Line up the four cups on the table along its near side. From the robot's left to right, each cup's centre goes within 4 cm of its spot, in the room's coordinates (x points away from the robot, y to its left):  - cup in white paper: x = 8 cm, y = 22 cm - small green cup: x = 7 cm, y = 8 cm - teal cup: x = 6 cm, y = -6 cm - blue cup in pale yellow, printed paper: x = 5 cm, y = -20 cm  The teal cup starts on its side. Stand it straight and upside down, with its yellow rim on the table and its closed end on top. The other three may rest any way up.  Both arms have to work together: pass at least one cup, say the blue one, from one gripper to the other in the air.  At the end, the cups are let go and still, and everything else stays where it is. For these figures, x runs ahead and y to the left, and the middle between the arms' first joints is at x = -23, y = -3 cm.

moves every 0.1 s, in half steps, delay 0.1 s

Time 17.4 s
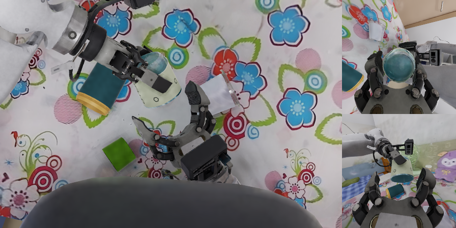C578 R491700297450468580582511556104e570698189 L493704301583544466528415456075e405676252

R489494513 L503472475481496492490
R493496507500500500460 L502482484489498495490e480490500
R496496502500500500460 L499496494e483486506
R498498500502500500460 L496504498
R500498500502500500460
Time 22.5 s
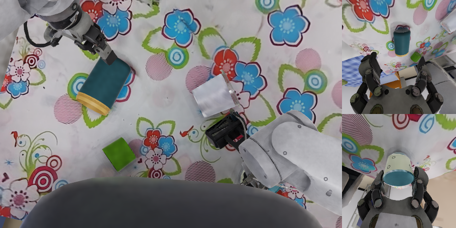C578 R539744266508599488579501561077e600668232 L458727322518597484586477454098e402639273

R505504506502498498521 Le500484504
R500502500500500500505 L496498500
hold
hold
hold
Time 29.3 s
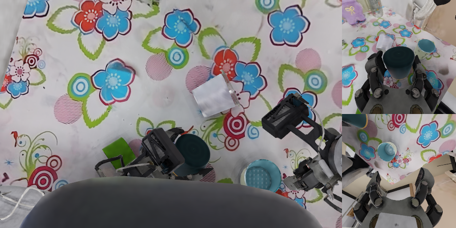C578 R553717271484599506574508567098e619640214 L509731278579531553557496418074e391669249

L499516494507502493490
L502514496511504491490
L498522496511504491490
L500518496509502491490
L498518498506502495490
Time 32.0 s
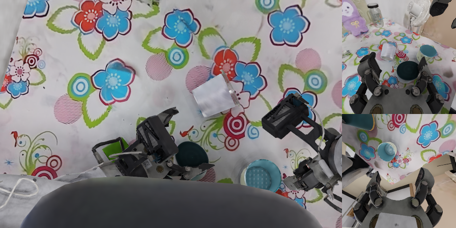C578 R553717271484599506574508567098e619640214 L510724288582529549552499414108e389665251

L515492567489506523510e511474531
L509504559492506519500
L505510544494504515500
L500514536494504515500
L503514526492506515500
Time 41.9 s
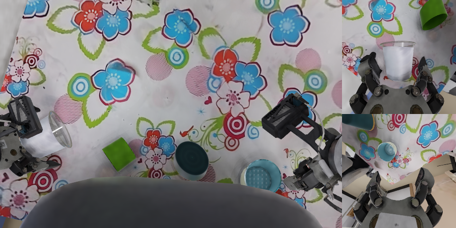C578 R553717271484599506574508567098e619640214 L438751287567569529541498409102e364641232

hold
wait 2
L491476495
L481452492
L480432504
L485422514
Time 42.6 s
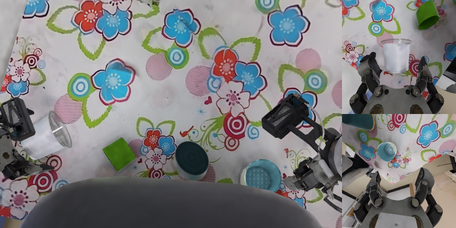C578 R553717271484599506574508567098e619640214 L435744285567569527541497409102e362636228

L492418519
L494418523
L498428520
L498440520
L499466512
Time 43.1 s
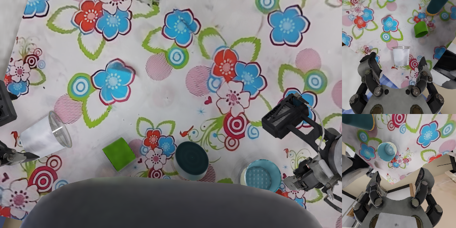C578 R553717271484599506574508567098e619640214 L433726288567569528541497409102e359628221

L501486508
hold
hold
hold
hold
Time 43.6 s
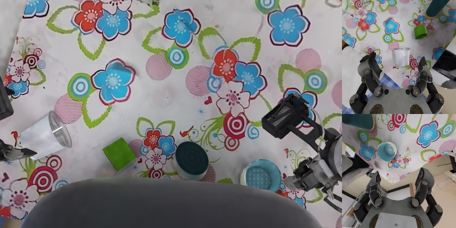C578 R553717271484599506574508567098e619640214 L433724289567569528541497409102e359627220

hold
hold
hold
hold
hold
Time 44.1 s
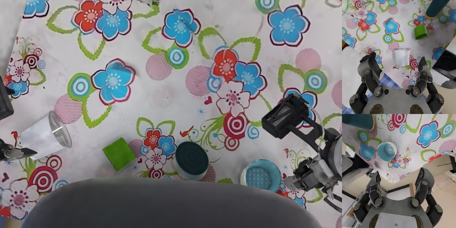C578 R553717271484599506574508567098e619640214 L433724289567569528541497409102e359627220

hold
hold
hold
hold
hold
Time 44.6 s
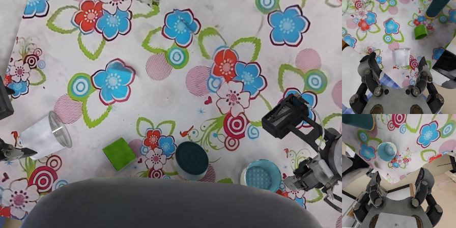C578 R553717271484599506574508567098e619640214 L433724289567569528541497409102e359627220

done
